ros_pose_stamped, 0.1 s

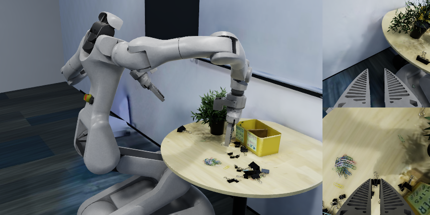R 334 -183 60, -8 7 -99, 74 68 -1, 22. L 277 394 112, 59 -26 -76, -40 -92 0, 40. Base. Camera -652 -1493 819, 41 84 -34, 90 -44 0
right_pose: {position: {x: 0.3340, y: -0.1834, z: 0.0602}, orientation: {x: -0.402, y: -0.914, z: -0.016, w: 0.052}}
right_gripper: {position: 0.0220}
left_pose: {position: {x: 0.2770, y: 0.3937, z: 0.1123}, orientation: {x: 0.919, y: -0.190, z: 0.338, w: 0.070}}
left_gripper: {position: 0.0396}
base: {forward: 0.0000, left: 0.0000, turn_left: 0.000}

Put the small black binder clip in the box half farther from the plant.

right_pose: {position: {x: 0.3652, y: -0.1910, z: 0.0998}, orientation: {x: -0.322, y: -0.947, z: 0.008, w: 0.006}}
right_gripper: {position: 0.0191}
left_pose: {position: {x: 0.2769, y: 0.3936, z: 0.1123}, orientation: {x: 0.919, y: -0.190, z: 0.338, w: 0.071}}
left_gripper: {position: 0.0403}
base: {forward: -0.0002, left: 0.0000, turn_left: -0.001}
